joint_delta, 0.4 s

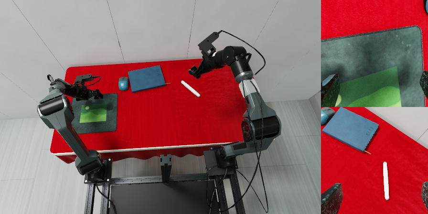R joints 8 82 -83 17 62 -36, 357 -205 320, 54 32 -78, 59 -80 7, 95. L joints 22 117 -74 -34 55 52, 398 353 69, 26 -34 -91, -18 -94 30, 97. Camera -185 8 992, 46 -3 -89, -10 -100 -2

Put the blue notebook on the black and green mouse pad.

R507619409523504450499 L438497501494473421499
